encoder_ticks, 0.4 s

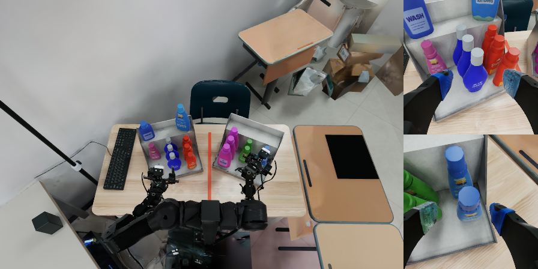R joints 5 6 3 106 -9 -33 -63, 341 -273 206, 62 -48 -62, -60 -80 1, 59. L joints 61 -63 -20 134 -56 26 -2, 265 220 275, 93 -9 -35, -10 -100 -1, 60. Camera -180 11 1345, 51 3 -86, 3 -100 -2
2109,2114,2087,3253,1950,1668,1329,59,2741,1331,1822,3577,1407,2340,2026,60

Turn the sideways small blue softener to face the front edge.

1920,2181,2162,3438,2123,1818,1442,61,2741,1331,1822,3577,1407,2340,2026,61
